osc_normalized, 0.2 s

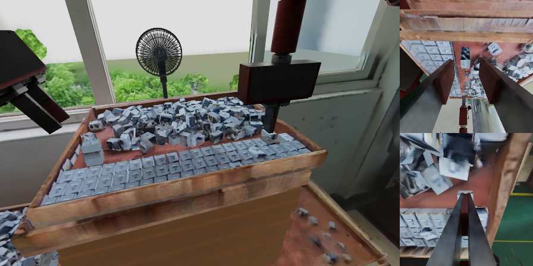R 444 -257 8, 0 1 -100, 4 -100 -1, 0. L 442 176 84, 1 -41 -91, 100 5 -1, 33. Base. Head -14 30. Camera 85 -11 223, 85 -18 -49, -22 -97 -2

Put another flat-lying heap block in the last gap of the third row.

[-0.036, -0.002, 0.000, -0.002, -0.004, -0.010, 1.00, 0.000, 0.000, 0.000, 0.000, 0.000, 0.000, 0.29, 0.000, 0.000, 0.000, 0.000, 0.000]
